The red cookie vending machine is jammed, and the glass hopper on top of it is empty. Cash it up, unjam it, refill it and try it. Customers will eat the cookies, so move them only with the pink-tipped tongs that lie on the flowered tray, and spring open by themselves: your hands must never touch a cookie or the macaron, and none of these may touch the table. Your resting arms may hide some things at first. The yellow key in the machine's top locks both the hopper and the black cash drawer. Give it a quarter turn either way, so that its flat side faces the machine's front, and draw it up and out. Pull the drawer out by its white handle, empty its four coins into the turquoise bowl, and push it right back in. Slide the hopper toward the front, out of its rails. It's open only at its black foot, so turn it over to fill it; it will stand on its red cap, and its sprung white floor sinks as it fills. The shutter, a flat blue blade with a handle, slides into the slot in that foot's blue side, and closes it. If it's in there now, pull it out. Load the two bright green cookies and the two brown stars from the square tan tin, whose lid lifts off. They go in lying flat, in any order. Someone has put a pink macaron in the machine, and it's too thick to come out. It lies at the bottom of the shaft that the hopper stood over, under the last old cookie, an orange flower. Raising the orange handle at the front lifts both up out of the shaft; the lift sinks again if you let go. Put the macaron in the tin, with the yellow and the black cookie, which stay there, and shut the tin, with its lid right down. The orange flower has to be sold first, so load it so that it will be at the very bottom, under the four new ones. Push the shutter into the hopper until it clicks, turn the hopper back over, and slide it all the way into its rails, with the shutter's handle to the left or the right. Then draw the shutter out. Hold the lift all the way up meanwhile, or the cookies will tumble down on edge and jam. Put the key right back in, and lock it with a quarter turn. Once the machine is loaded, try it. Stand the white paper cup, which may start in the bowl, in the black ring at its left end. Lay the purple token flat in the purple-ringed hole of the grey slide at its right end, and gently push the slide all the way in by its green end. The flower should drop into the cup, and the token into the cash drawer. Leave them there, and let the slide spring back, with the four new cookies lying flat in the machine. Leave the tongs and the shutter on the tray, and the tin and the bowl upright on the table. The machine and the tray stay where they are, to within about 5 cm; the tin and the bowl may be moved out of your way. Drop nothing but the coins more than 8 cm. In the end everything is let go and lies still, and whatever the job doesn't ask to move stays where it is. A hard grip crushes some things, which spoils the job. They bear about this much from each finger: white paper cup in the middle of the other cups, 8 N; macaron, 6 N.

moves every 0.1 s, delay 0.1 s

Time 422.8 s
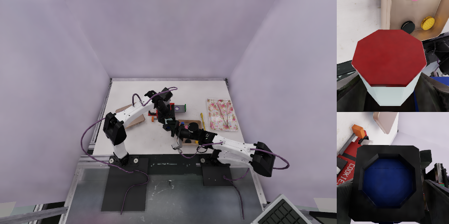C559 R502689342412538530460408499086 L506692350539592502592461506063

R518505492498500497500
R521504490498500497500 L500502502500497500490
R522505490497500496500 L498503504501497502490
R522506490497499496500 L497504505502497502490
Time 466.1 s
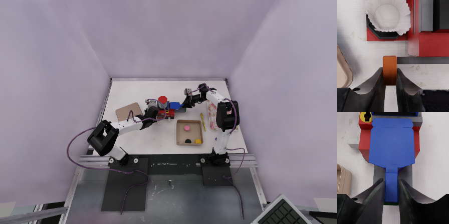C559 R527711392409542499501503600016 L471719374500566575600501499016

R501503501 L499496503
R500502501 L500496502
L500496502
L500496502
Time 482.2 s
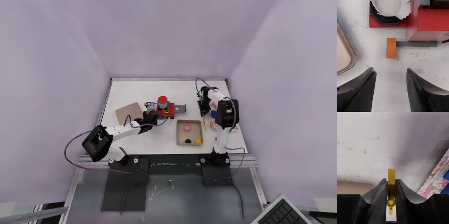C559 R571730379499600501600501508008 L471716368499563578600501500045

R500481505504500500493
R500483505504500501493
R500488503503500500493
R500495500
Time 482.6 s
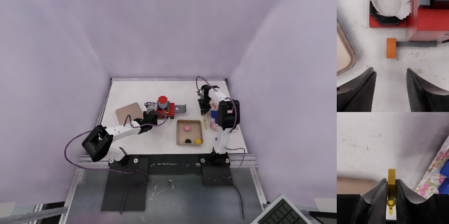C559 R570725380499600506600501508008 L471716368499563578600501500045

hold
R501504499
R500504500
R500504500
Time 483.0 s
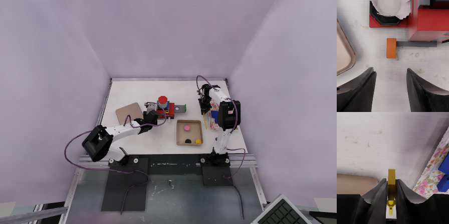C559 R570724380499600506600501508008 L471716368499563578600501500045

R500504500
R500504500
R500504499
R500503499
R500503499
R500503499
R498496498500498502493
R495488497501497503493
R490474497504494506493
R484461497506493508493
R479448499510491511493
R475439501512489512493
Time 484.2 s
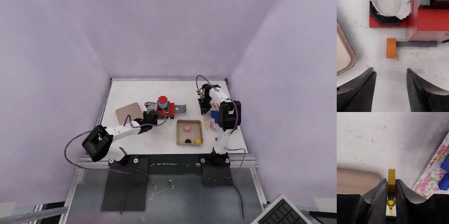C559 R569719379494600506599505513008 L471716368499563578600501500045

R476445499511489511493
R474449498511488512493
R473452496510488512493
R474456496509489512493
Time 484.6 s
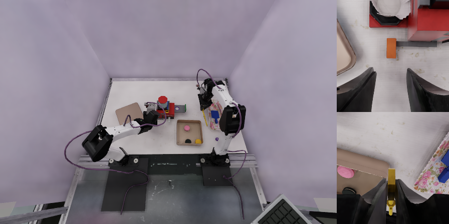C559 R564706380484598515597513522008 L471716368499563578600501500045

R470451498512487513493
R468449499514486515493
R471456498512488513493
R469454499514486515493
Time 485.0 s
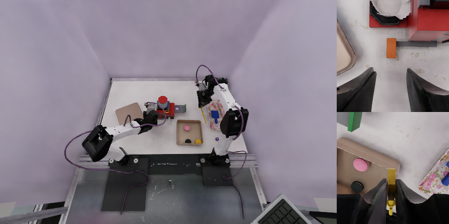C559 R557696381472594522592520533008 L471716368499563578600501500045

R466454499515485516493
R471462499513487513493
R468460499515486515493
R465458500517485516493
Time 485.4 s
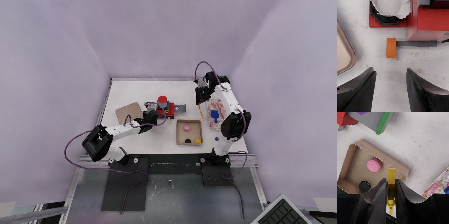C559 R551688381461588526586526544008 L471716368499563578600501500045

R460456501520483519493
R456453503522481521493
R455453503524480522493
R455456502523480522493
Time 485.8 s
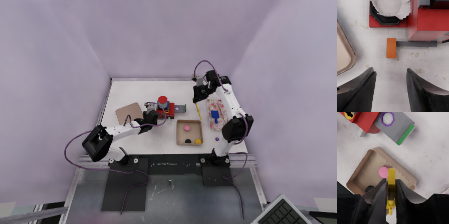C559 R543679381445578530575531558008 L471716368499563578600501500045

R455459502522480522493
R455460500522479522493
R455460500522479522493
R456458499522479522493
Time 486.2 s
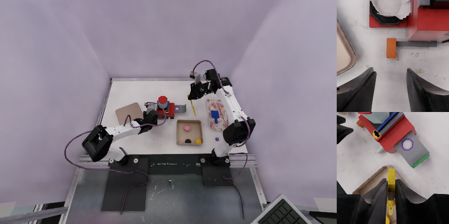C559 R533672382429563531560532573008 L471716368499563578600501500045

R456456499523479522493
R456455498524479522493
R457460496524479522493
R459463495524479522493
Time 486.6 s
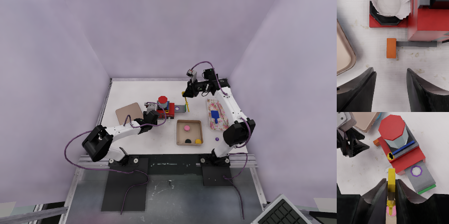C559 R522666383415546527543529586008 L471716368499563578600501500045

R462470494523480521493
R465475494522481520493
R468482493520483519493
R470485492519484517493
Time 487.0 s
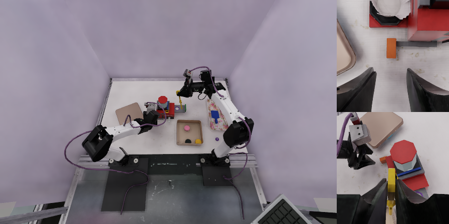C559 R513665384407530520526522594008 L471716368499563578600501500045

R473487492518486517493
R474487491518486516493
R476490491517487515493 L504494502503501499500
R477492492517487514493 L508489503507501499500
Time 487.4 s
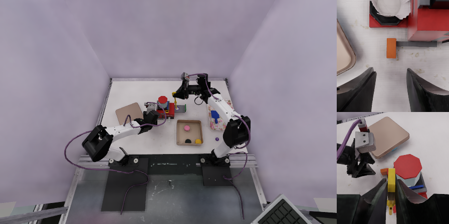C559 R507668383402517513515514598008 L471716368499563578600501500045

R478497492515488513493 L518479502513503498500
R478503493513488512493 L527469502520505497500
R480510494509490509493 L532462502524506497495
R483511495507492507493 L530461502525505497495
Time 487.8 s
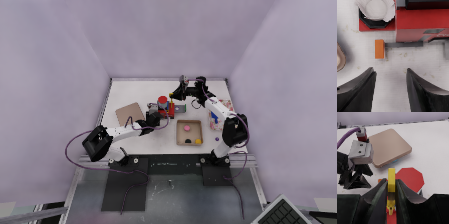C559 R501670383400508506506506600008 L479711366506554584600499493044

R487506495506494505493 L521467503521502497495
R490504494505496504493 L516472503518501497500
R491504494504496503493 L512476503516501498500
R491507493502497502493 L512478502514501498500
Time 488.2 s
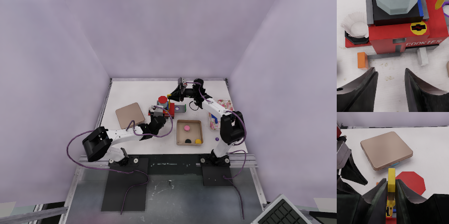C559 R499672383400505504504502600008 L487703365512539591599499487040

R492507494501497502493 L509482501511501499500
R492509494501497501493 L507485501510501499500
R492508495 L505489501508500499500
R492509495 L505492500507501500500
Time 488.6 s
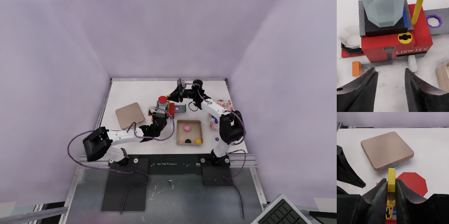C559 R498674383400505503503502600008 L491699364516530594599499484040

R492509495 L505494499506501500500
R494508495 L503497500505500500500
R494508496 L502500499504500501500
R493509496501499501493 L501502499503500501500
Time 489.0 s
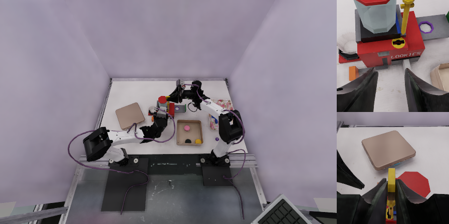C559 R497676382400505502502503600008 L493696364518526595598498482040

R493508496 L500503499
R494507496 L499503500
R495504496 L498504500
R496503497 L497504500
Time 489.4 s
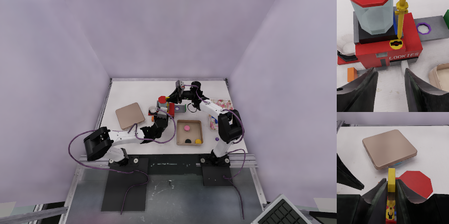C559 R497677382400505501501503600008 L494696364518525595598498482040

R496503497 L497504500
R496503497 L497504500
R496502497 L497504500
R497501499 L499502500
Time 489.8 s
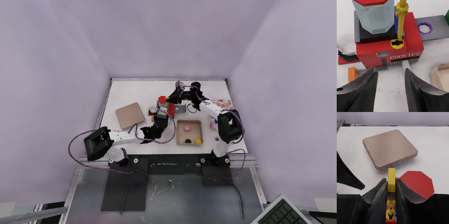C559 R496678381400504501501502600008 L493697364517525595598499482040

hold
hold
hold
hold
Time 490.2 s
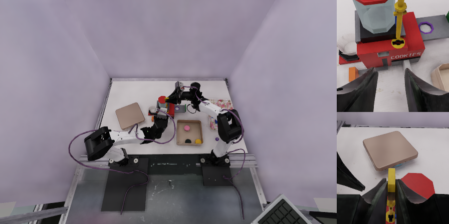C559 R495677381400504500501502600008 L493697364517524595598499482040

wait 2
R501503500
R501504500
R502505500500501500493
R502504501
R502503501
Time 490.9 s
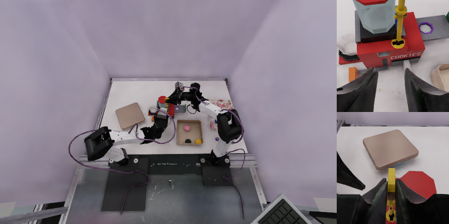C559 R496679381400504501501503600008 L493697364517524596598499482040

hold
R501499501
R501498501
R501498501
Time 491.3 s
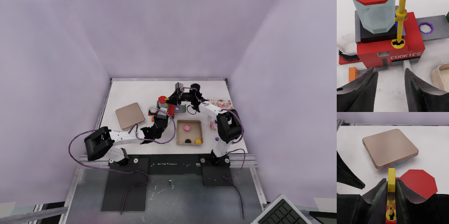C559 R496680381400504501501502600008 L493697364517524596598499482040

R501498501
R501498501
R501498501
R501499501
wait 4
R501501501
R501502501
R500504501
R500506500
R500507500
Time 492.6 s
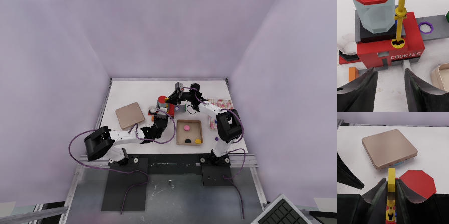C559 R496680381400504501501501600008 L493697364517524596598499482040

R500508501
R500507501
R500507501
R500506500
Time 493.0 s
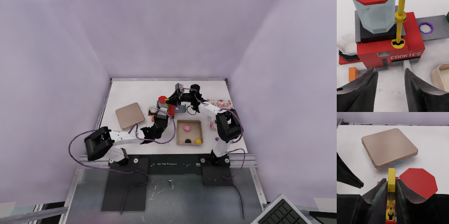C559 R496682381400504501501501600008 L493697364517524596598499482040

R500504500
R500503500
hold
R500502501
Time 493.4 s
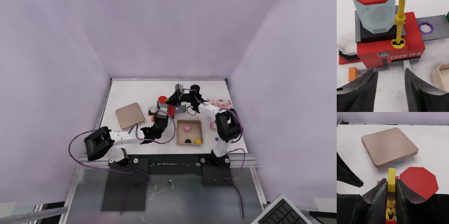C559 R496682381400504501501501600008 L493697364517524595598500482040

hold
hold
hold
hold
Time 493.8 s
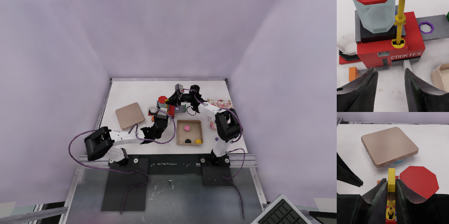C559 R496683381400504501501502600008 L493697364517524595598500482040

hold
R500502500 L497494493500500501500
R500505500 L493489487500499501500
R500508500 L489485481500498503500
R500512500 L486480479500497503500
R500513500 L480483480500496507500
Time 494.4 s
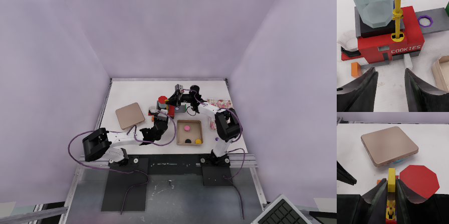C559 R496685381400504501501502600008 L492696359518526595598504480040

R500512500 L477487481499496512500
R499510500 L474493488498495517500
R499509499 L472498494498495520500
R500509499 L469503499498494522500
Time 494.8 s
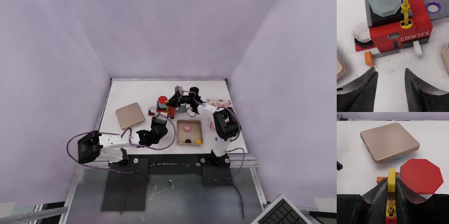C559 R496688381400504501501502600008 L487696353513531594596518481040

R500509500 L466506500498494524500
R500508500 L466505501499494526500
R500508500 L466505502499494527500
R500508500 L466506503499495527500
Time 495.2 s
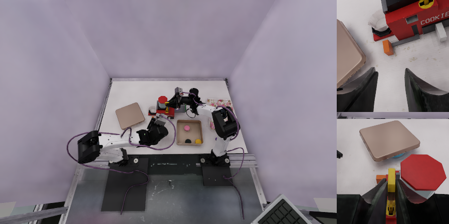C559 R496691381400504501502502600008 L479701352503536593590539482040

R500507500 L466505503499494527500
R500508500 L465505504499494527500
R500508500 L464506503499494528500
R500508500 L464506503499494528500
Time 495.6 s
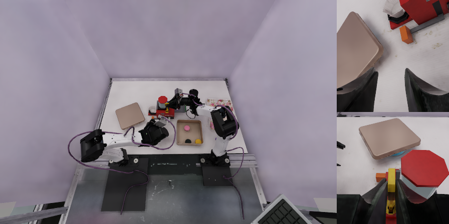C559 R496694381400504501502502600008 L472706352492539592578559482040

R500508500 L463506503499494528500
R500509500 L462507503499494529500
R500510500 L461509502499495530500
R500510499 L460510501499495531500
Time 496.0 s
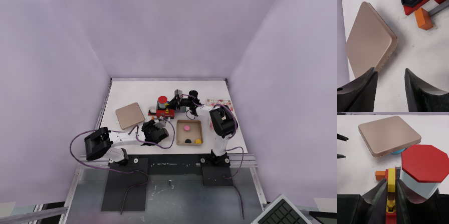C559 R496697381400504501502502600008 L464710353480539590563576482040

R500510499 L460510500499495531500
R500506499 L462508501500495530500
R500504500 L463506501500495529500
L471502501501496522500
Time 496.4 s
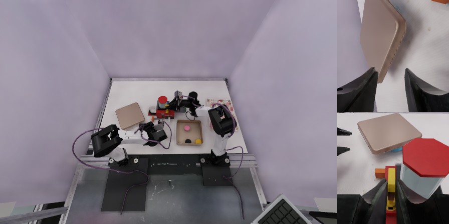C559 R496699381400504501502502600008 L455717352467535588541589480040

L475500501502497519500
L478498501502497517500
L478499501502497516500
L482498502502497513500
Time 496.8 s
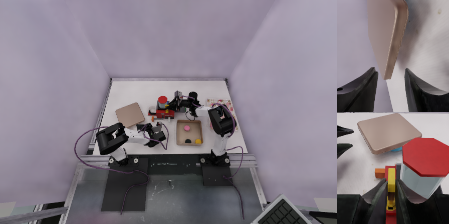C559 R496699381400504501502502600008 L450720352461532586527594478040

L484497502503498511500
L487497502503498510500
L486498502503498510500
L487497502503498510500
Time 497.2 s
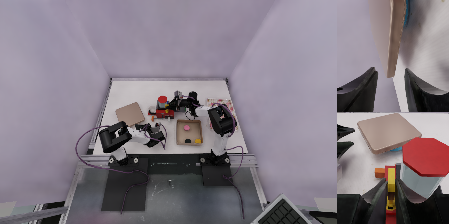C559 R496699381400504501502502600008 L447721352458530586520595477040

L488497501503498508500
L489496501503498508500
L491496501503498506500
L491495501503498505500
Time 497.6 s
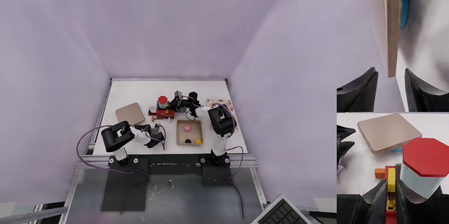C559 R496699381400504501502502600008 L445722352456528585515596476040

L492494501504498504500
L493493501504498504500
L493493501504498504500
L493493501504498503500
L494494501503499503500
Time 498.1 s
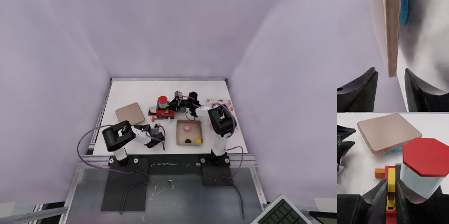C559 R496699381400504501502502600008 L445722352455526585514596477040

L495496500
L497497500
hold
hold
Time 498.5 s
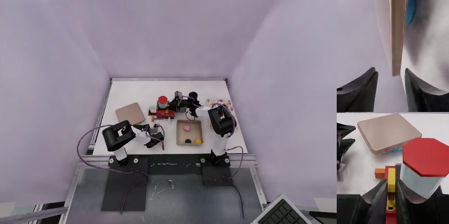C559 R496699381400504501502502600008 L443721352454524585511597479040

hold
hold
R500501500499503499493
R500500500499506499493
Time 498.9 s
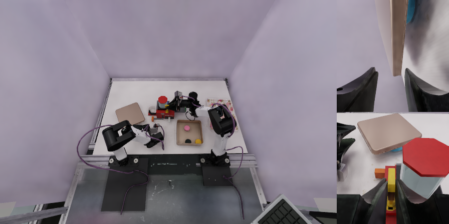C559 R496699381400504501502502600008 L443721352454524586510597479040

R500500501499514499493
R500500502498522499493
R500500503498528499493
R500500505497531499493
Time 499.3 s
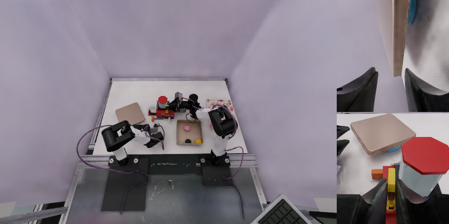C559 R496699381401503515515499599008 L443721352454523586511597479040

R501500505497531499493
R501500506496532500493
R502500506496532500493
R503500506496533500493
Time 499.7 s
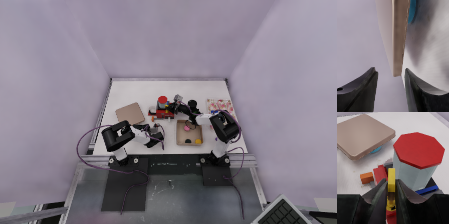C559 R496699382409504542542499591008 L443721352454523586511597479040

R503500506497533500493
R504500505497533500493
R504500505498533501493
R505499504498533501493
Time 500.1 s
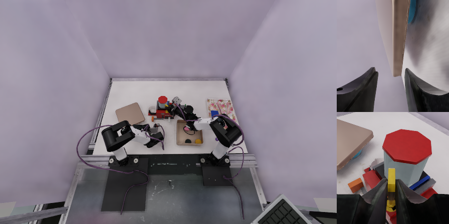C559 R496699382426504567567499574008 L443721352454523586511597479040

R506499504498533501493
R507499504497533501493
R507499504497533502493
R506499504498532501493
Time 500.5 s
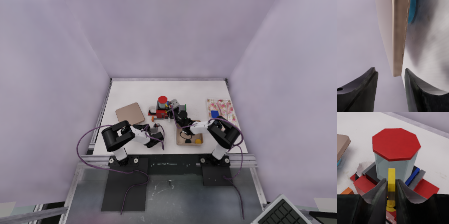C559 R497699383448504585586499552008 L443721352454523586511597479040

R506498503498532501493
R506498503498532501493
R506498503498532502493
R506498502498531502493
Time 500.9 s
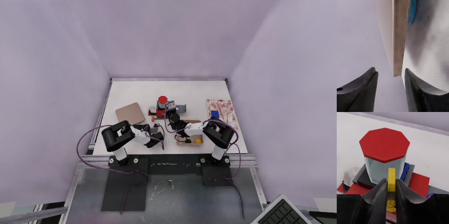C559 R498699383475504597597498525008 L443721352454524586511597479040

R506498501499527502493
R506498501499524502493
R505498501499518502493
R504498501499513502493
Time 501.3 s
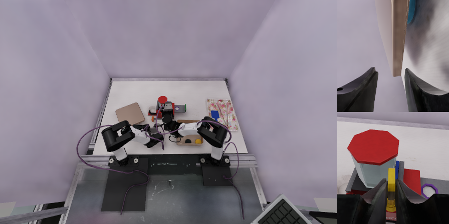C559 R499699383497504600600499503008 L443721352454524586511597479040

R504498501499508501493
R502498500499505501493
R501498500499504500493
R501498500499503500493
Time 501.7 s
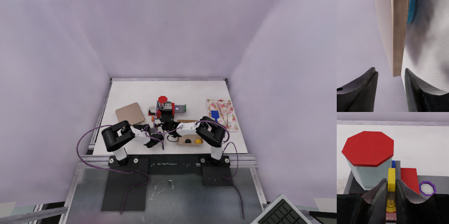C559 R499699383502504600600500498008 L443721352454524586511597479040

R501498500500503499514
R501498499500502500508
R500498499500501500507
R497495500
